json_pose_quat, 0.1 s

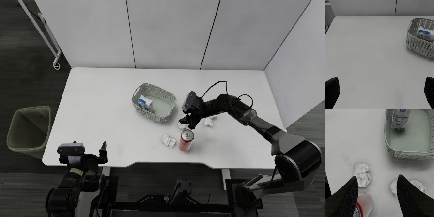R 271 -40 194, 16 60 -78, 95 -32 -5, 43. L 113 308 248, 85 2 -53, 3 -100 0, 100. Camera -119 46 931, 50 0 -87, 3 -100 1
{"right": {"position": [0.271, -0.040, 0.194], "rotation": [0.213, -0.771, -0.544, -0.253], "gripper": 0.043}, "left": {"position": [0.113, 0.308, 0.248], "rotation": [0.006, -0.875, -0.011, -0.484], "gripper": 0.100}}

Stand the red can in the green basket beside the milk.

{"right": {"position": [0.214, -0.089, 0.182], "rotation": [0.221, -0.758, -0.538, -0.294]}}
